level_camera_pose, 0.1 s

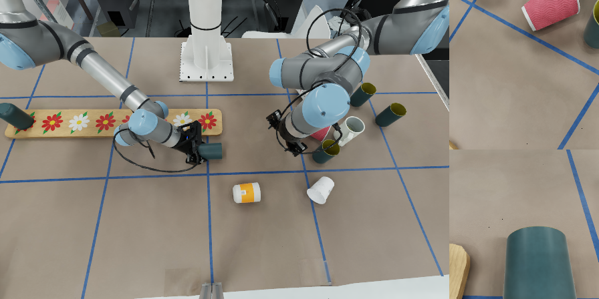R -44 785 341, 59 81 3, 5 0 -100, 68. L 211 612 323, -1 97 26, 58 21 -79, 88. Camera 810, 4 91 41, 100 -5 0
R489696335559581503505500400068 L553653331499597526558521421088

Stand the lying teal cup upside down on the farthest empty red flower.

R485687336552585502505500400027 L553653331499597526558521421087
